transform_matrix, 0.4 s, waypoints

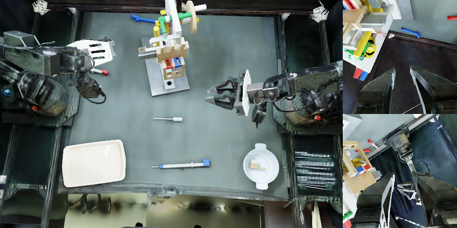R -41 -103 254, -1 87 -48, -87 24 44, 27. L 79 192 315, 60 -31 -73, 6 93 -35, 22. Camera -303 -5 972, 27 2 -96, 4 -100 -1
right matrix: -0.496 -0.868 -0.007 -0.041 -0.424 0.235 0.875 -0.103 -0.758 0.437 -0.485 0.254; gripper: 0.027
left matrix: -0.797 0.057 0.602 0.079 -0.171 0.934 -0.315 0.192 -0.580 -0.353 -0.734 0.315; gripper: 0.022

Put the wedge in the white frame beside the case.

right matrix: -0.491 -0.871 -0.039 -0.073 -0.569 0.286 0.771 -0.129 -0.660 0.400 -0.636 0.210
left matrix: -0.796 0.052 0.603 0.079 -0.164 0.940 -0.298 0.188 -0.582 -0.336 -0.740 0.308
